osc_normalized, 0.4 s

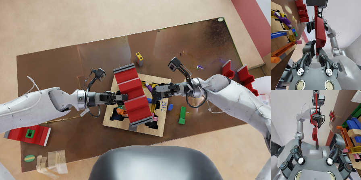R 406 -47 253, -12 99 3, 10 4 -99, 101. L 379 64 255, 12 -99 -7, -11 -8 99, 3. Camera 190 16 1005, 28 1 -96, 4 -100 0

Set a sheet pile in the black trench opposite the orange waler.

[-0.001, 0.004, -0.002, 0.006, 0.000, -0.002, -0.70, -0.025, 0.007, 0.002, -0.046, 0.028, 0.001, 1.00]
